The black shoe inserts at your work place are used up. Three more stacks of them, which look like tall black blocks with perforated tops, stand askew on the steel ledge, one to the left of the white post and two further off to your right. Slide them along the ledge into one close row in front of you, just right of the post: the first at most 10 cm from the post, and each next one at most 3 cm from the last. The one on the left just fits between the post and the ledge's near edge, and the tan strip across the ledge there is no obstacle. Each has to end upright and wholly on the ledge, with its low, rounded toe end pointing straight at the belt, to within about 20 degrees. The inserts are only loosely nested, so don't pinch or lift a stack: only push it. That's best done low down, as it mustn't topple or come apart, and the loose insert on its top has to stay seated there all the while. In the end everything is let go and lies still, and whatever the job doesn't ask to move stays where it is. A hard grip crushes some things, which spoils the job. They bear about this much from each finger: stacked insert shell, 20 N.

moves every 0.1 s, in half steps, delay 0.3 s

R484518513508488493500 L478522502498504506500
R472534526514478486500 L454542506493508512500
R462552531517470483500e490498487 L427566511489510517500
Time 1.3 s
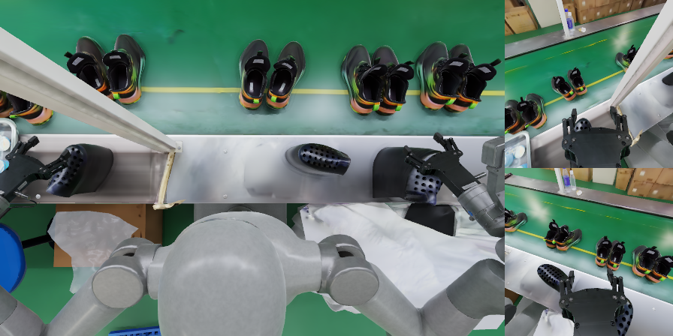C586 R603659274470557576592497539071e607669162 L394662270531559575593500462070e392664157

R458558533517464483500e496486489 L411576515491514521500
R458568530511460483500 L402584516492516519500
R462568531508458483500 L401584515492516519500
R465568528505458484500 L400586512495516519500e468502543
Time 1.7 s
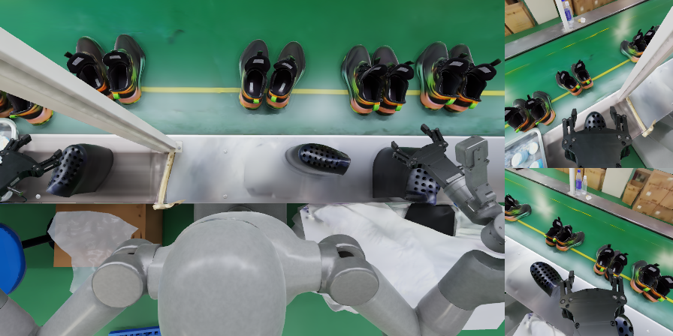C586 R598666279462553576583482553071e606670162 L383671272528564571590509456070e390661159

R468570523503458484500e538462536 L402588511496518517500e468510549
R471572520500458484500e543456545 L410592507500520516500
R475576518497458482500 L416598502502522514500
R477576515493458479500 L441604484498524509500
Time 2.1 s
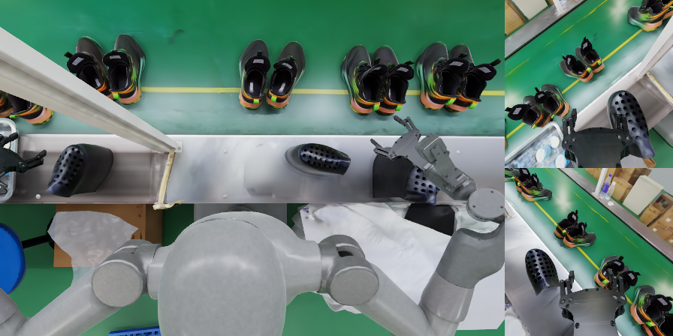C586 R590679285448553567560468573071e611667166 L362688275526571565581520445070e384657166

R479576514492458478500 L466606472496526505500
R481580511490460477500 L492584468497520500500
R484584507489462476500 L508558473497512497500
R486576504490468477500 L510526488498506499500
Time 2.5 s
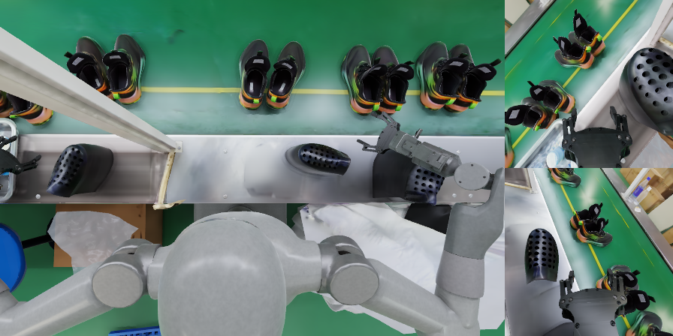C586 R585693289438562548531463587071e619659177 L348708274531574560568527432070e379658174

R489566504492474481500 L503508497
R493538502495486491500
R497514500
hold
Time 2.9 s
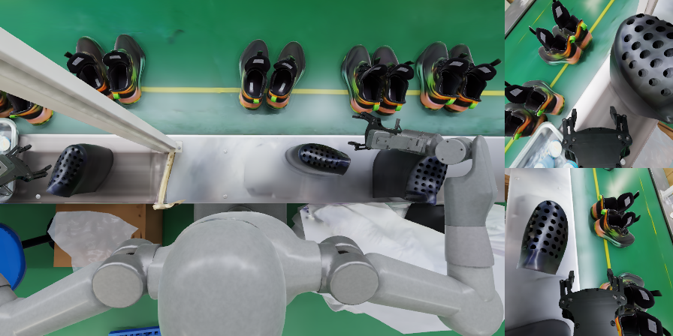C586 R582708290440575529502465594071e624654190 L349718269536574556562526426070e378658177

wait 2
R505528497496502489500 L508526496500512500500
R511556493493502477500 L515554494501524498500
R502576491488502473500 L527572491500532497500
R494586495487502472500 L534578489498536499500
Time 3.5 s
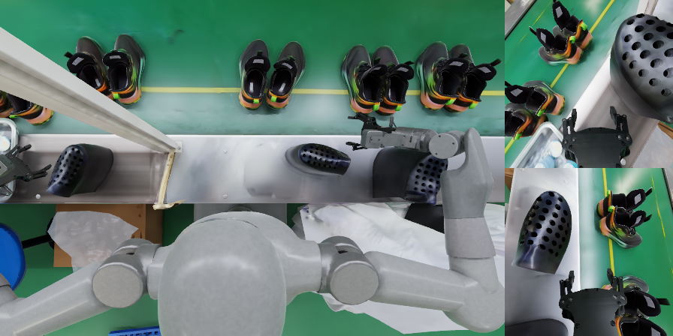C586 R582712291442578525497467594071e625652194 L349719269537574556561526425070e378658178

R476586498483506479500 L539564490498534499500
R462578500484508487500 L540548489498530499500
R458558495485508496500 L530528491500520497500
R460542489486506502500 L522518492498514499500
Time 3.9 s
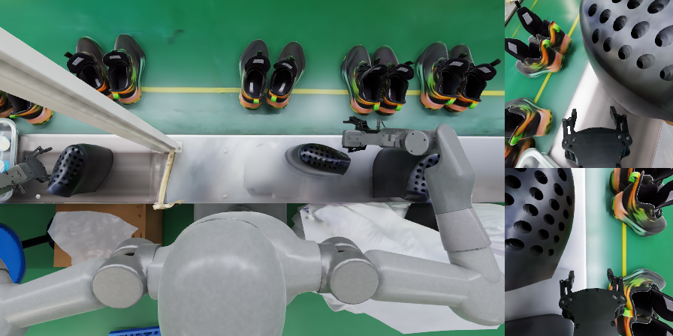C586 R583727291459589521495475597071e626650200 L355732268550573547542527413070e375656187

R473526486490504502500 L522512492498512499500
R484518485492502501500 L527510491498514499500
R488512480492502501500 L541508484498522499500
R489510476489502501500 L552508477500528500500
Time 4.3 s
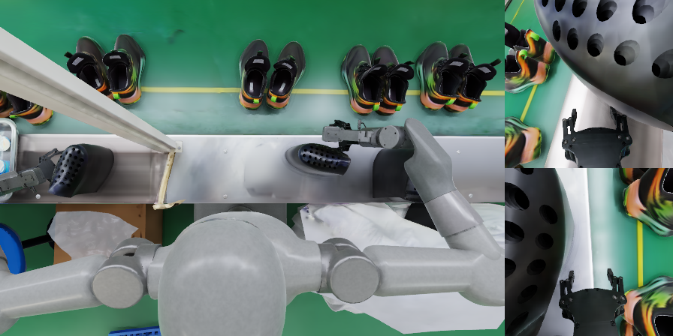C586 R576738290462591514500485599071e626648209 L361737266557572539530527408070e373655193

R487510462487500500500 L560506476499530502500
R486510450487500500500 L563502476499532504500
R478508441486500502500 L565498480502528504500
R472506439486500502500 L565498483502524504500
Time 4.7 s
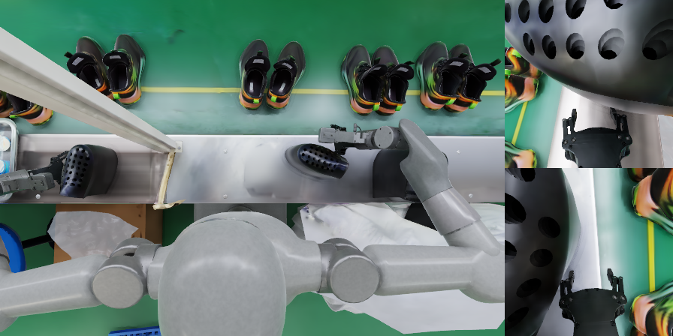C586 R574741285462592509502491600071e626648210 L369739264562573529514526405070e373655193

R462500442490496502500 L567498484502520501500
R457498445492494504500 L568498485500516500500
R461496446492484509500 L567500484500510500500
R467496445490474515500e499510494 L568500485500506500500
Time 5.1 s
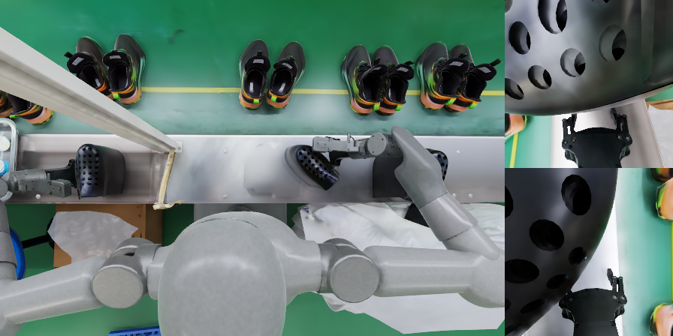C586 R569742275462592500501500600071e626648208 L382739260564575517494527404070e374656188

R469500452495470516500 L567500487500504497500
R467498468502470517500 L568498488
R453498472508482519500 L568498488501500496500
R443500475513494518500 L568498488502498494500
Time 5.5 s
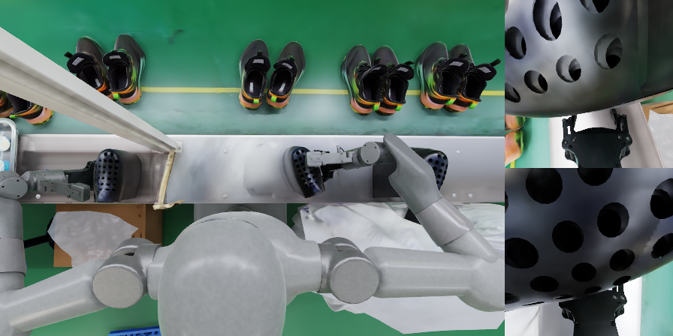C586 R561742263455589489487506599071e626649206 L395739257565575513487527405070e376658182

R437494473517504524500 L567500487501496493500
R437490473517510529500e489538417 L568500485501496493500
R442490474516514531500e484544408 L568500488502494491500
R438484484518518532500 L569498491502494491500
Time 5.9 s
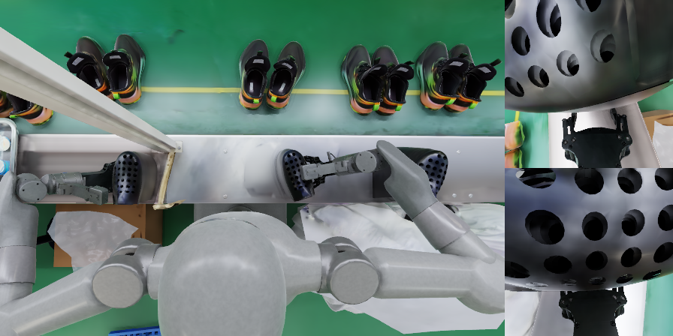C586 R551741258445583491476495597071e626650203 L409739256567573514489529405070e378659177

R446486487516520531500 L569498491500494490500
R451492484513520531500 L569498491500494490500
R451496484511522532500 L569500491502494491500e523528472
R449496487509522530500e473532447 L569500494502494491500e523532472
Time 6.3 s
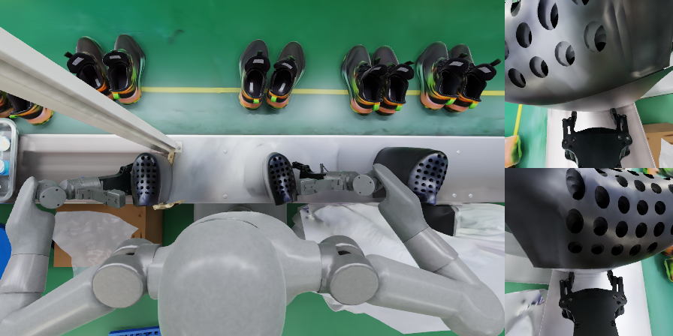C586 R539739254428569507489479597071e623657188 L422738255570569518494531405070e381661172

R442496492507518526500e478540467 L570496505503492490500
R435494504507514526500 L568496508503490487500
R433496507507504521500 L568496511501492486500
R433498513506498512500 L566498514501494486500
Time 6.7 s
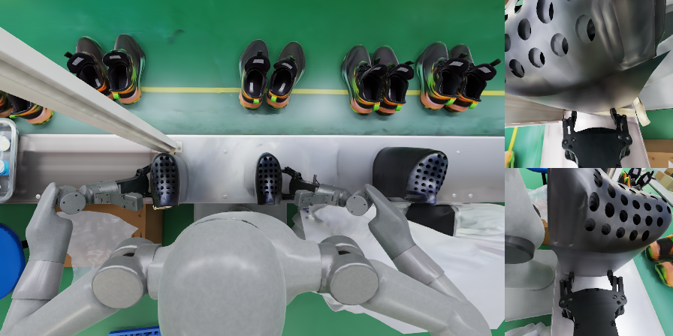C586 R529738252418552523508471595071e619661178 L436739254573565522500532405070e384665168

R434496519505492507500 L560498515503502487500
R434494521503488505500 L556500514501508486500
R438494522503486503500 L542500511500510490500
R444494522503486500500 L532500508499508492500e488514531
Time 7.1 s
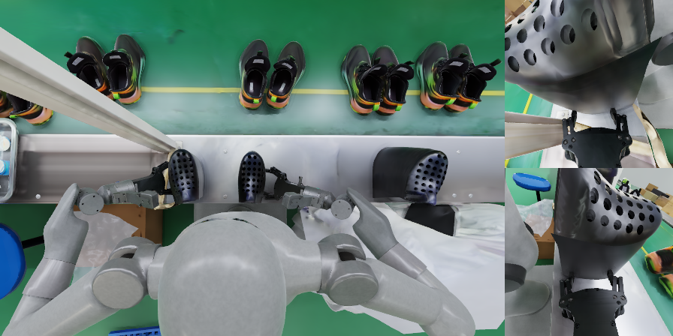C586 R516738252413541526514469594071e617671179 L449738256577557527508533406070e384667169

R457492519503488500500 L517498504499504494500
R466492517503492500500 L504500501
R483496512
R492498507
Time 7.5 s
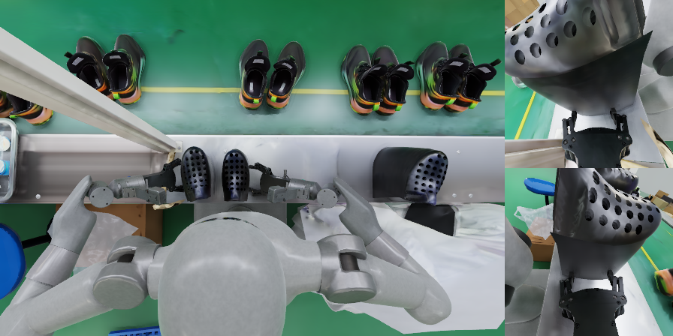C586 R505738255410540518505469595071e613683185 L457738258583552523506533406070e381670176

R499500502
hold
hold
R507488516486506499500 L481476492499494494500
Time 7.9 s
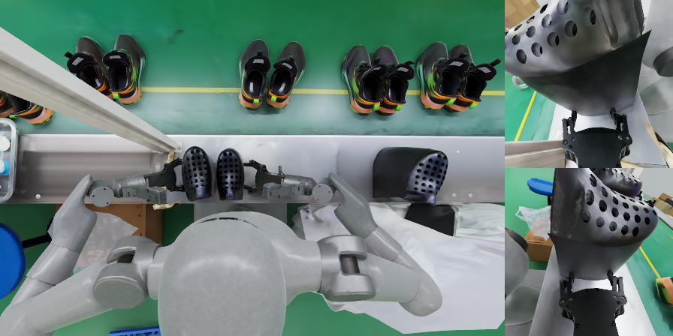C586 R502737257410540516502468595071e612687187 L457738258583551523506533406070e382670175

R515476533473514496500 L461454484499488489500
R529456547467520499500 L439430480492482488500
R539448547463522504500 L427412480486480489500
R554444541466524514500 L425406494480482497500
R562442532471528520500 L429408505474486500500e513478474
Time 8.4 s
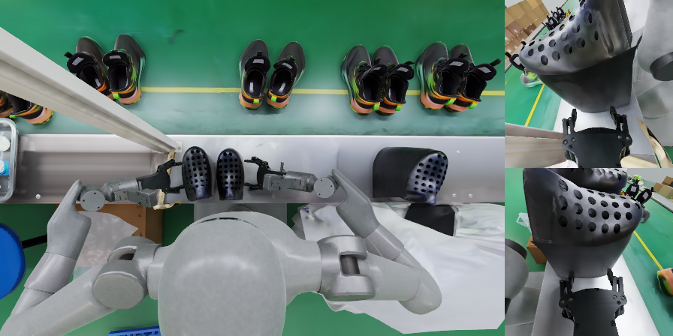C586 R504735260411544516509482598071e612687188 L452731257585546526512531406070e384668170

R574450516480532525500 L450424508479494504500e498490499
R580452503487536528500 L463444511483498505500
R588458486496538530500e446464369 L482472506490500502500
R593460477503540528500e423466366 L492494504
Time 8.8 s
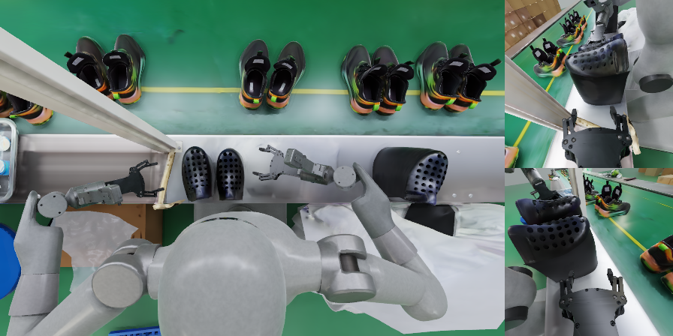C586 R514722268410537523527507596071e613682183 L438712256584547528523515404070e388662162

R603466467511542524500
R608472458518542519500
R615484446521542509500
R617490437524542499500
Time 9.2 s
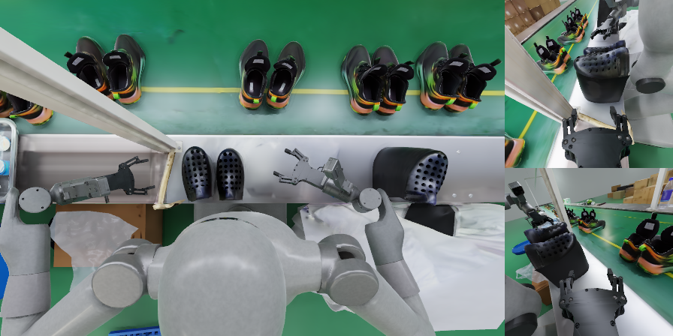C586 R531712266413517546548514586071e602675161 L435707257583550526524511403070e387661163

R618500430523540488500e386470437
R616506429521536481500e397482456
R618510430519534477500
R616514429517532473500
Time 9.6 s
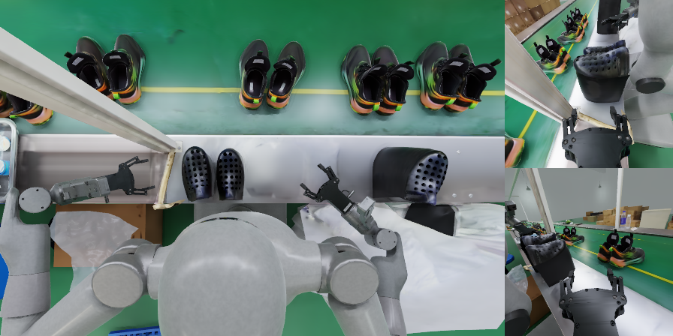C586 R553708255428502570570503572071e583666143 L435707257583550526524510403070e387661163

R614518428511530468500
R616518429508530465500e478484492
R618518433505528465500e488490496
R618522436499526466500
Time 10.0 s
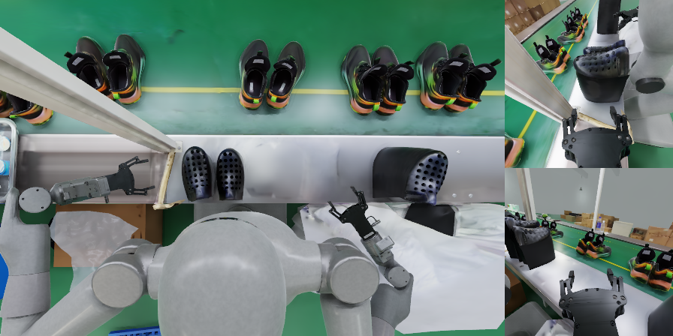C586 R576709241446502584582480553071e568663137 L435707257583550526524510403070e387661163

R623520445495524468500
R627518453493520471500
R629516473486514479500
R631514487481512485500e556518517
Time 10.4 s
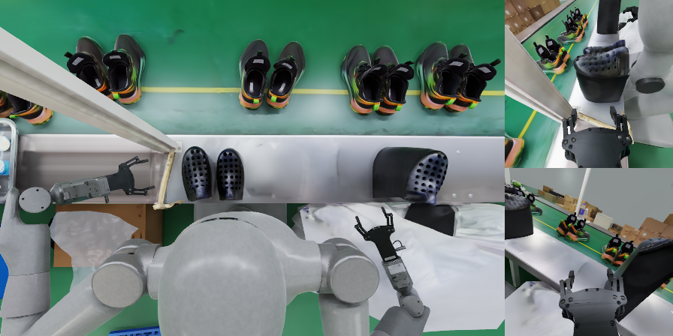C586 R600713227464511593583459537071e566662136 L435707257583550526524510403070e387661163

R630510514476506491500e578512527
R627510533473500496500
R616510563469494501500
R605516577466490504500
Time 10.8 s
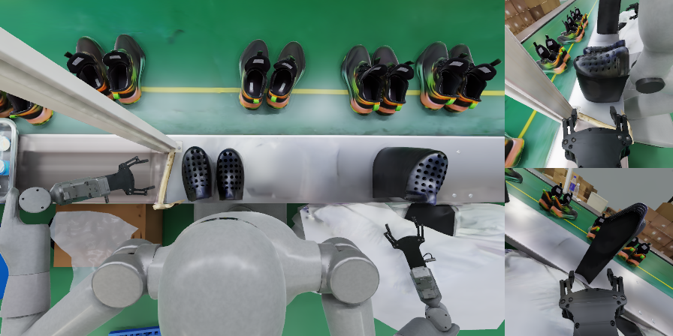C586 R625718222476527593581452534071e575663139 L435707257583550526524510403070e387661163

R587520596466488504500
R575524604468488502500
R555526603473488502500
R542528598477490500500
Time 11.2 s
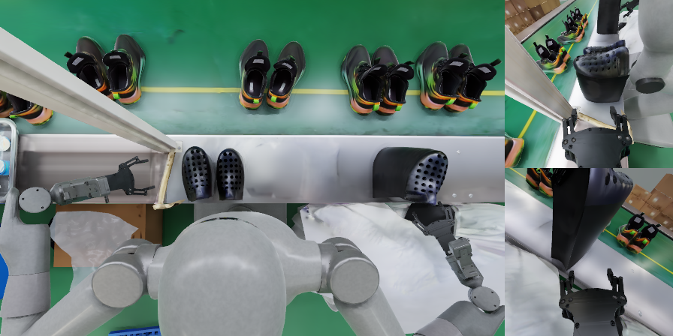C586 R648721234472546584580463547071e597661151 L435707257583550526524510403070e387661163

R526524573483494499500
R517514552488496498500
R508508522
R502502510
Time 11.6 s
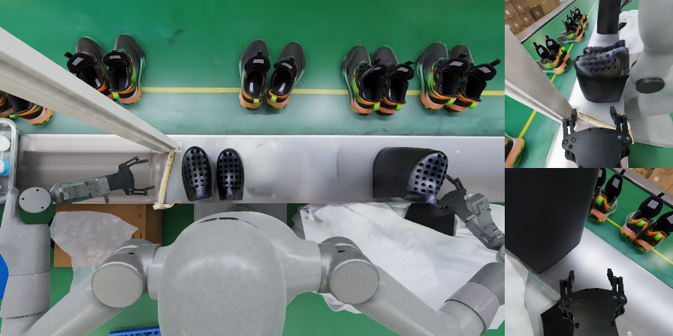C586 R659726253466561572577474558071e614659168 L435707257583550526524510403070e387661163

hold
hold
hold
hold
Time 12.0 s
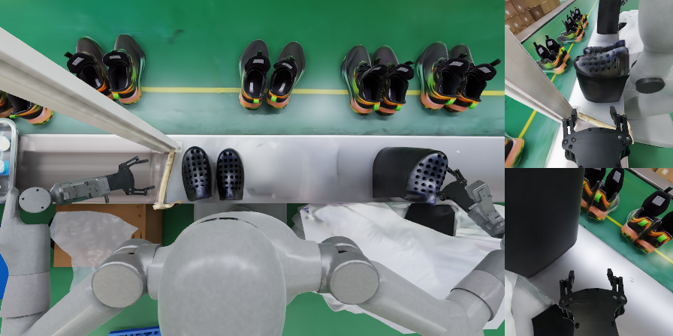C586 R660728257465564569576476560071e618659174 L435707257583550526524510403070e387661163

R479512517508490499500
R456522529516480500500
R437528531520476503500
R430530526520476503500
R442524515515482504500e506502515
R458516505510488503500e507488511
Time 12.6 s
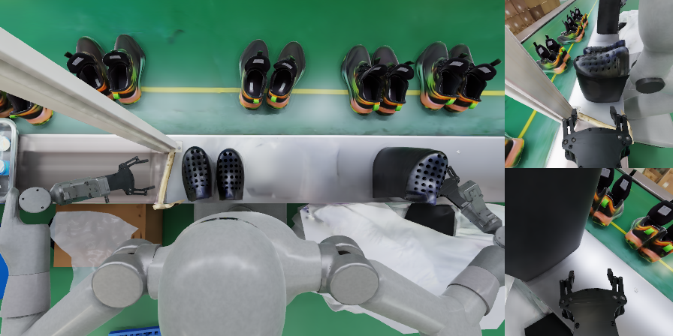C586 R654731260459559570570471565071e618661176 L435707257583550526524510403070e387661163

R468514495502490501500
R474510494500492500500
R470506496500490500500
R465508492500488500500
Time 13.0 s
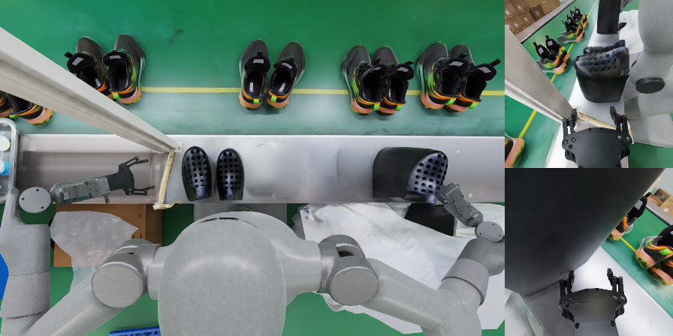C586 R644735263450551570563465570071e619663179 L435707257583550526524510403070e387661163

R450508488497482497500e504480498
R442508486495476493500e503476497
R433504487493470492500
R431500493493470492500
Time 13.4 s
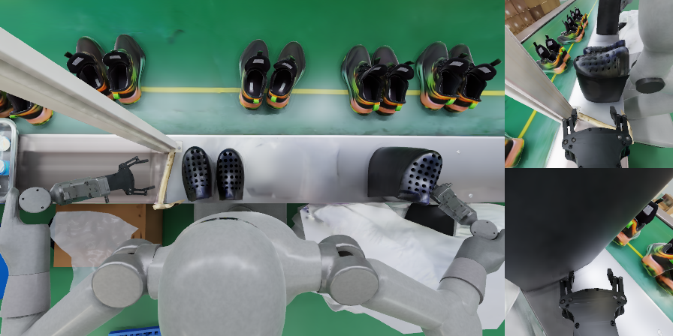C586 R638736262446551566557465574071e619662178 L435707257583550526524510403070e387661163

R428498496496468492500
R429496499498470493500
R428496504500470497500
R428496506500470500500e504504511
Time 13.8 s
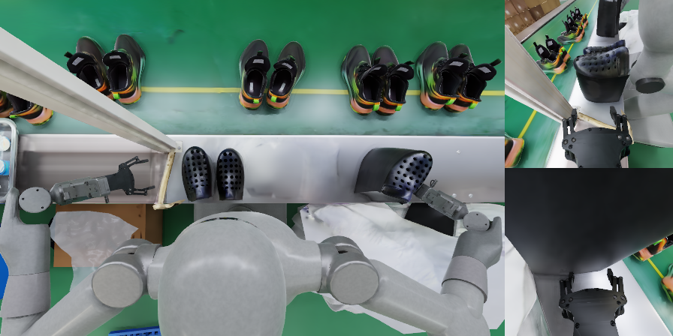C586 R625738260437558552539466585071e619658178 L435707257583550526524510403070e387661163

R428498509497470500500e508504519
R431498516499472502500
R431498516499474502500
R429500515497476500500
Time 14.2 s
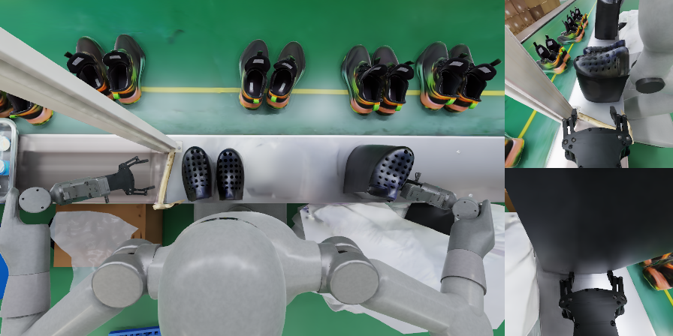C586 R611738260429560537520466592071e620657179 L435707257583550526524510403070e387661163

R430500513497480500500
R429498512499482502500
R429498505497486503500
R428498501499490502500
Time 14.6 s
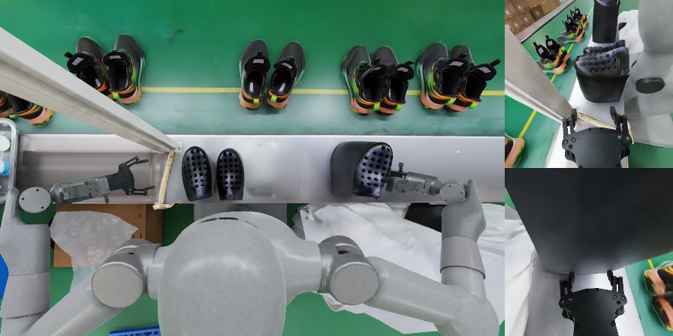C586 R598738263424560524504468595071e622657184 L435707257583550526524510403070e387661163

R428500496499492502500
R428498494
R428498491
R426496490
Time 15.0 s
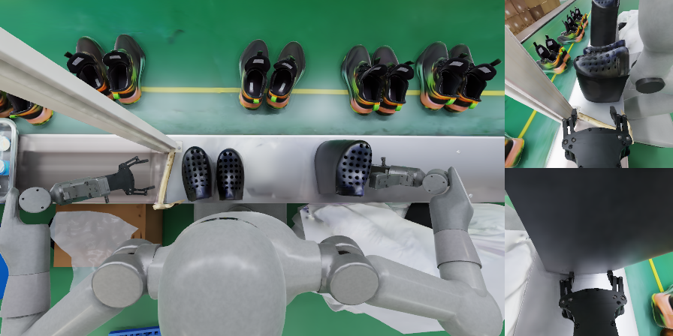C586 R584738264422560516496469595071e623656187 L435707257583550526524510403070e387661163

R428498488
R429498486
R430498485e491520480
R429498486e489520481
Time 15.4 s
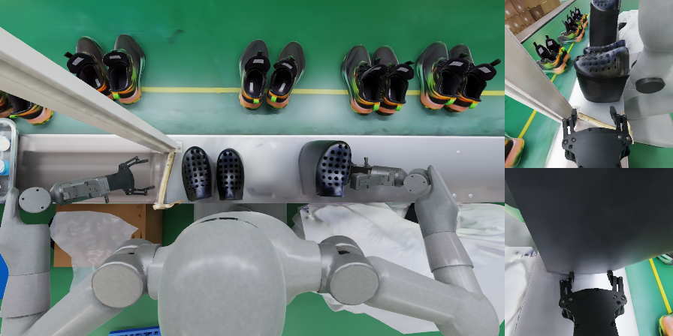C586 R571738263422560516495469595071e622658184 L435707257583550526524510403070e387661163

R428496494
R427494495
R427496495
R427496498
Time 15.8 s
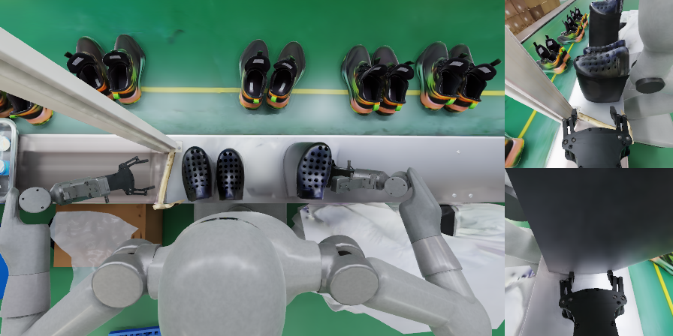C586 R557738261422560515496470595071e621660182 L435707257583550526524510403070e387661163

R429496499
R428496501
R433496500
R442496499
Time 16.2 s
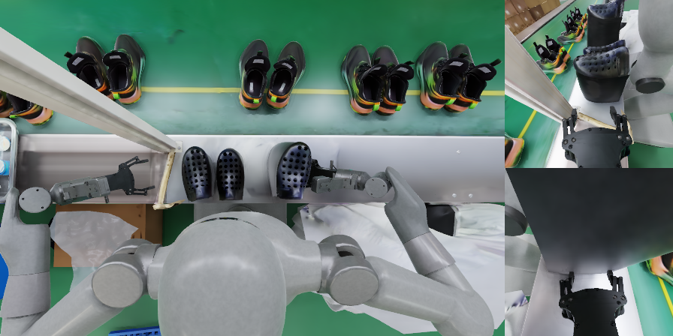C586 R544738261421560516496470595071e622660185 L435707257583550526524510403070e387661163

R454498499
R464496500
R481498498
R493498497
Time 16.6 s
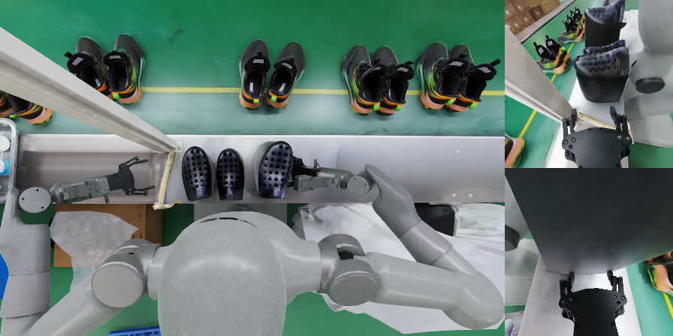C586 R532738262421560516496469595071e624658194 L435707257583550526524510403070e387661163

R497498497
R497498497
R498498499
R498498499
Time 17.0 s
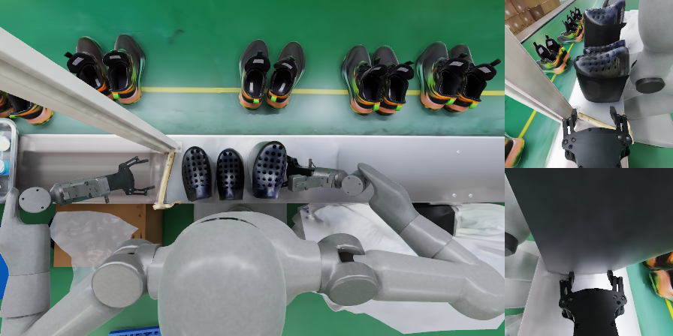C586 R529738262421560515495469595071e625656199 L435707257583550526524510403070e387661163

R498498499
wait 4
R515480504495502503500
R529460508489506507500
R550436517484512510500
R562424522478514511500
R567420525481516511500
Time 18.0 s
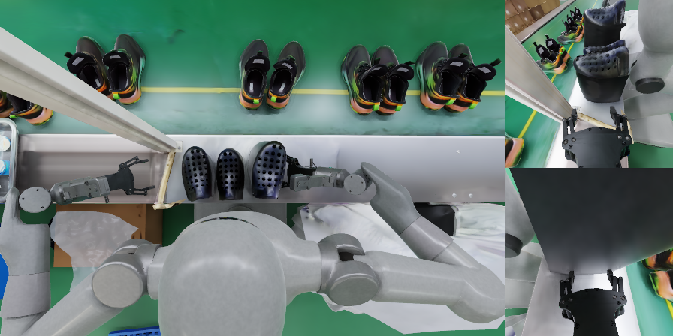C586 R530735262420558513496472596071e625657196 L435707257583550526524510403070e387661163

R564424523484514510500
R550442517488512508500
R539458516491510505500
R519480508496506502500
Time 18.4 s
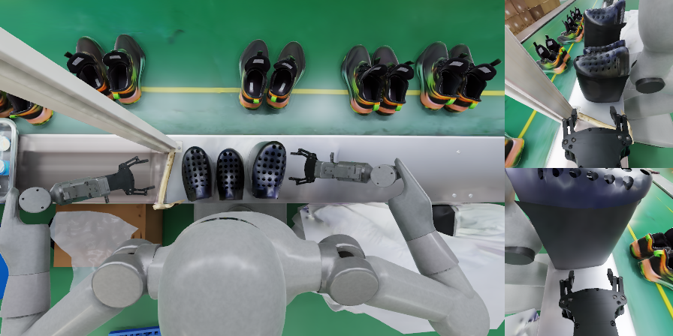C586 R541720264416553512505487599071e621661184 L435707257583550526524510403070e387661163

R509496505e503490503
Re505488504
hold
hold
